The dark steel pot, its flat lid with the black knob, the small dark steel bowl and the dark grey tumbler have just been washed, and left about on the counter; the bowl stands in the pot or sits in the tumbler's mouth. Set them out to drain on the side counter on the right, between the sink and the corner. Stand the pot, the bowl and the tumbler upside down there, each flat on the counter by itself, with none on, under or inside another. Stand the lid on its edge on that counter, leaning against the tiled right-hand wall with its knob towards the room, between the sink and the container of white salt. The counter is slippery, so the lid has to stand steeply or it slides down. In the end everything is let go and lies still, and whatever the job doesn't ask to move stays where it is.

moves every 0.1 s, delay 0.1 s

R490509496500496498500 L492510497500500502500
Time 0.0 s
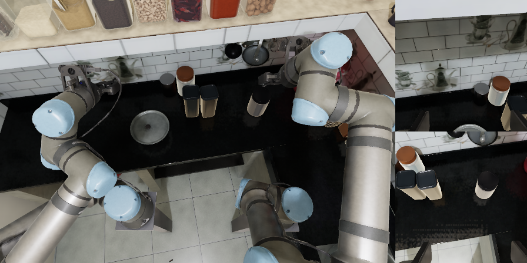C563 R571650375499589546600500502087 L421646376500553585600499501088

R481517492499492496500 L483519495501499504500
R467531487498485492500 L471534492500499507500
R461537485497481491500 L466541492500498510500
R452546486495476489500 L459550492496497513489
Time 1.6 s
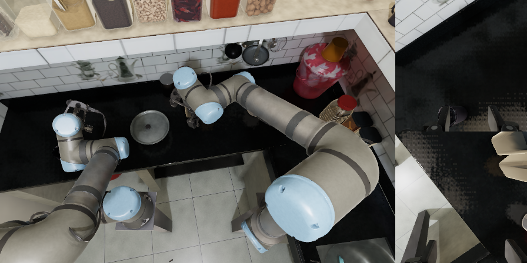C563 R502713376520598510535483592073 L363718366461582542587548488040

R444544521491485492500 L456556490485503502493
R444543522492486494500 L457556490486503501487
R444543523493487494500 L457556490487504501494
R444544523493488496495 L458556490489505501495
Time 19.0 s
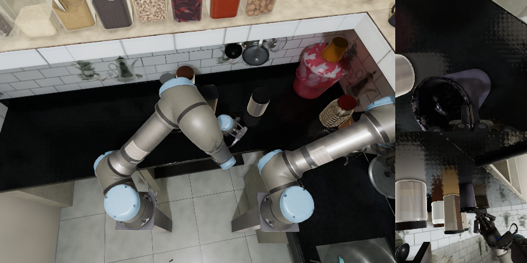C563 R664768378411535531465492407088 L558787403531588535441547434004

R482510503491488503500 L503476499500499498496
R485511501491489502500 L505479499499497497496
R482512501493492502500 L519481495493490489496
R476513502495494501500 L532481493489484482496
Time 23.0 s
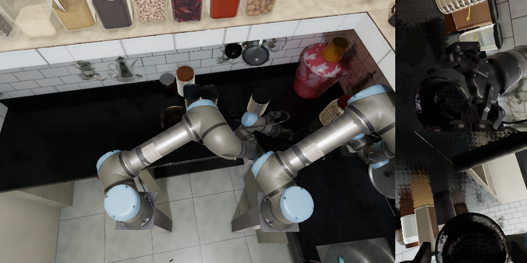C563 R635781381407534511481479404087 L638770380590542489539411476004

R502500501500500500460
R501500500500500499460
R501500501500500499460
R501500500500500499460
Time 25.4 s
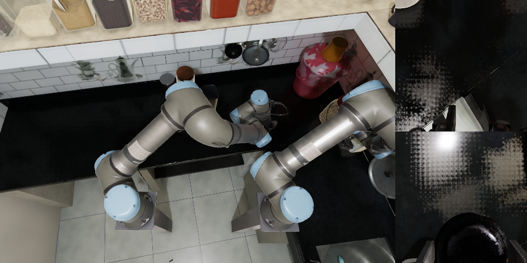C563 R681800374454586478411454506081 L599777396532595497587469462033

R540511490481530470490 L437497521507511527500
R533511492485525474490 L445497519506510523500
R519519495492515484490 L462503513503507515500
R510526496495509491490 L473508510502505510500
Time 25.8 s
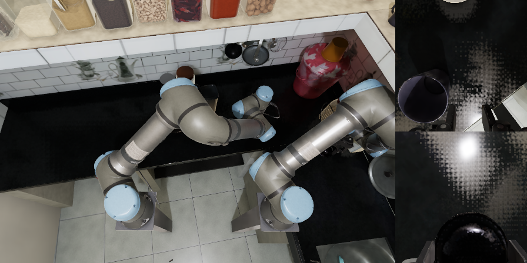C563 R696804371478593469411494545081 L577777403499600503586503450033

R502527498499503498490 L488507505501502504500
R500523499 L494504503
R499517499
R499515499
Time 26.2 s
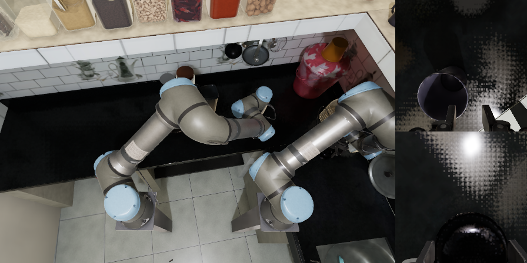C563 R698812370481593468414500550081 L572779405493600505584508447033

R499508499
R499505499
R499502499
R499502499
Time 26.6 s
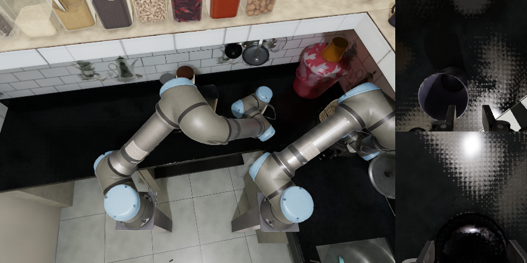C563 R698814370481593468414500550081 L572779405493600505584509447033

R499502499
R499502499
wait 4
R500499500500500500514 L500509500
R500499500500500500507 L500518501
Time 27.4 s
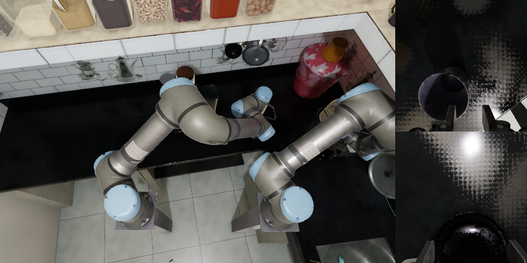C563 R698815370481593468413500550081 L572779405493600505584509447033

R500494501500500500507 L499527502
R501490501500500500505 L499528503
R501480503 L500524503
R502474504 L501519502
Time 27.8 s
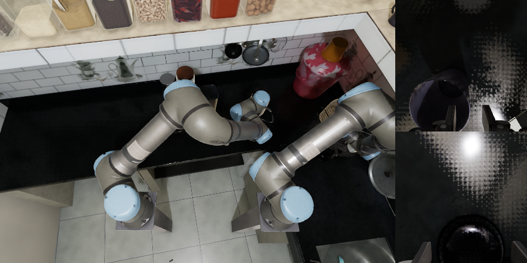C563 R698812370481593468413500550088 L572790406493600505585509447033

R502468505 L501514502
R502468505 L501512502
R502472504 L501506502500500500468
R501476503 L501501501500500500468
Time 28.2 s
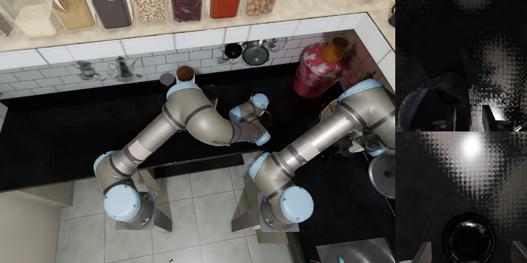C563 R699802372481593468413500550088 L571794406493600505585509447032

R501486502 L501498501500500500470
R500493502 L501498500500500500486
L501498500500500500495
L501498500500500500495
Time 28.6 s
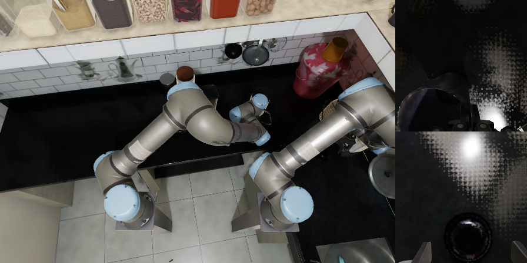C563 R699798372481593468413500550088 L571794406492600505585509447006

L501498500500500500495
hold
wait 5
R496497500500493505500 L500492500
R492495501500486510500 L500483500
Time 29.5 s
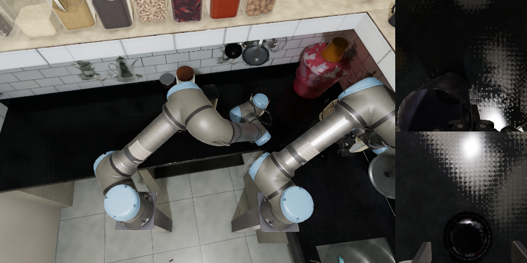C563 R699798372481593468413499550088 L572794406492600505585509447006

R485490502501476518500 L506481499499499497495
R481487503502471523500 L510485497497499494495
R474483501507465532500 L525489492494497486495
R470481500510462537500 L534489490491496481495
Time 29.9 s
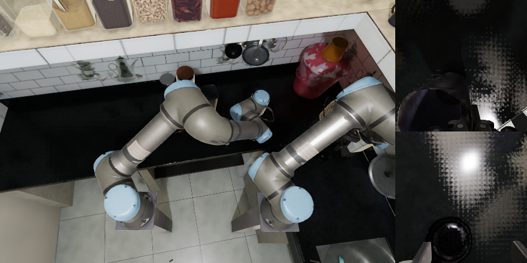C563 R693793373470588462405477521088 L575787405498600502585503448006

R466480498518465541500 L551489485488495474495
R466481498523470541500 L559488483487495471495
R468485498531482540500 L566488480486498468495
R472489500535490537500 L567487478486500468495
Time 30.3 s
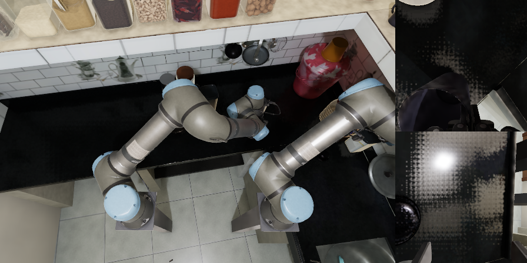C563 R680785373441573466434432468088 L597782399535593487582463456006

R477489500538498535500 L567487476487504467495
R480487501539499533500 L567486475489505467495
R485486501537502528500 L562487472492509466495
R488487501534503525500 L557487470494511466495
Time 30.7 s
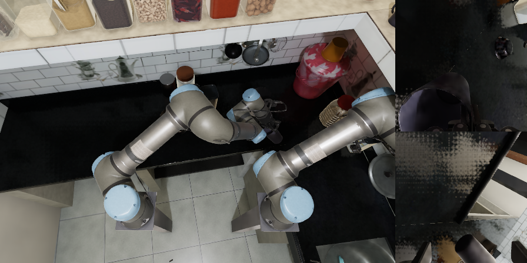C563 R672779374414551496465435433088 L622775390569567472555427460006

R485492502527504518500 L547489471499512470495
R481497503522504514500 L538491475502510473495
R475503504512503508500 L526494481504508480495
R474506503507502505500 L519496485503506484495
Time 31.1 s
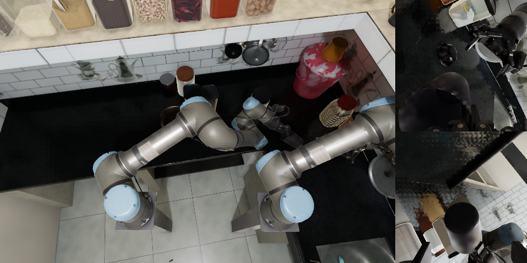C563 R667777375406532513472451417088 L637771381584539462519414454006

R482505502 L509499492502503492495
R492503500 L504501496501501497495
L499503499
L499503500
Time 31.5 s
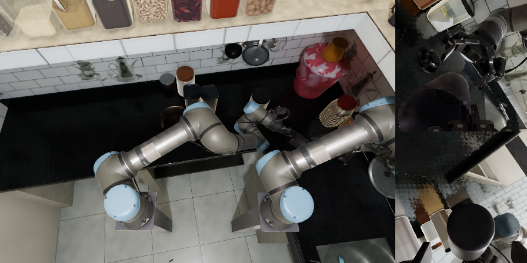C563 R662778375406531514472452417088 L640770379585534460512413452006

hold
hold
R492503501
R484506502
R477508504
